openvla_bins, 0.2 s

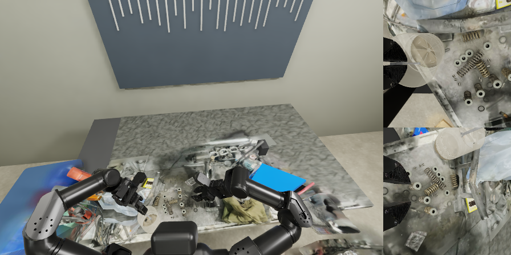R 19 388 1009, -57 40 72, 36 -66 65, 28. L -260 460 951, 25 74 62, 90 6 -43, 4. Camera 1214, -2 -70 -71

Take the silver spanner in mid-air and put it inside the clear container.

128 128 128 128 128 128 69 135 143 141 136 115 140 0
